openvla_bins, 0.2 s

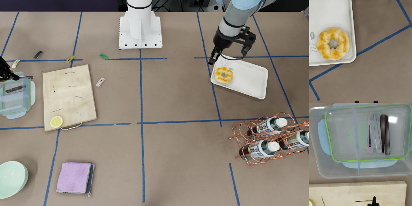R -621 -114 750, 29 32 90, -25 -89 39, 7. L 260 -193 762, -4 41 91, -45 81 -38, 24. Camera 810, 4 -41 -91

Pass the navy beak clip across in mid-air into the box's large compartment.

98 138 144 128 128 126 0 128 128 128 128 128 128 70
